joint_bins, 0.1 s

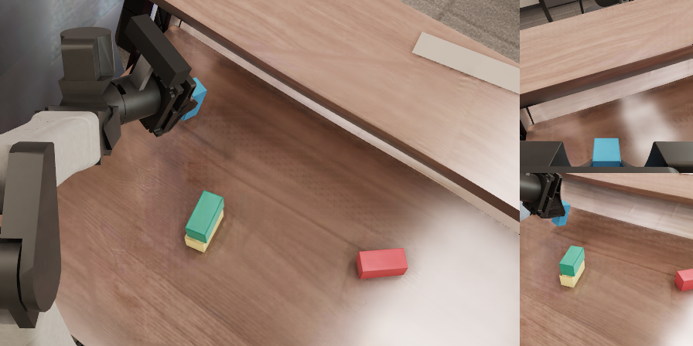R joints 36 103 54 12 40 36, 408 183 64, 87 -16 -47, -26 -95 -16, 25. Camera 56 -212 834, 37 27 -89, 59 -80 0

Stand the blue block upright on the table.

129 131 115 160 125 113 0
